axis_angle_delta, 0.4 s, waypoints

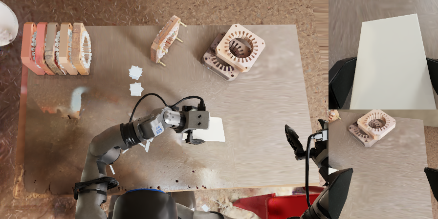R 232 -366 244, 79 13 -60, 16 -99 -1, 82. L 255 -161 44, -9 -77 -64, -99 10 3, 76. Camera 146 -3 860, 20 -5 -98, -1 -100 5

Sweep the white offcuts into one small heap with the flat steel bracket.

right position: 0.0 0.0 0.0
left position: 0.5 -2.2 -1.1; rotation: -0.02 0.01 1.00 3.9; gripper: 6.1
